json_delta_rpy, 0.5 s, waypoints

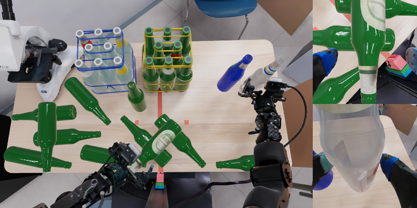R 432 -389 125, 90 -15 -42, -17 -99 1, 63. L 150 63 151, 39 -57 -73, -70 -70 17, 92. Camera 155 -4 873, 25 2 -97, -1 -100 -2

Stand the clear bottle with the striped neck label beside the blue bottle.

{"right": {"position": {"x": -0.3, "y": -0.5, "z": 0.4}, "rotation": {"roll": -0.2, "pitch": 0.3, "yaw": 0.2}, "grip": 0.92}, "left": {"position": {"x": 0.1, "y": -0.2, "z": 0.1}, "rotation": {"roll": -0.3, "pitch": -0.5, "yaw": 0.2}, "grip": 1.00}}
